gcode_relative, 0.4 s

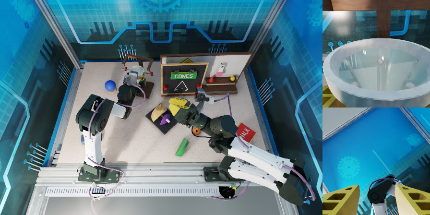R 166 -40 418, 34 83 44, 81 -3 -58, 40. L 505 134 160, 97 -24 0, -24 -97 -1, 59. Camera -158 -4 961, 50 0 -87, -1 -100 -1

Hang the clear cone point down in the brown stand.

T1 G91 G1 X0.0 Y0.0 Z0.0 A0.0 B0.0 C0.0 S40.7
T2 G91 G1 X-0.2 Y0.3 Z0.4 A0.0 B0.0 C0.0 S51.5
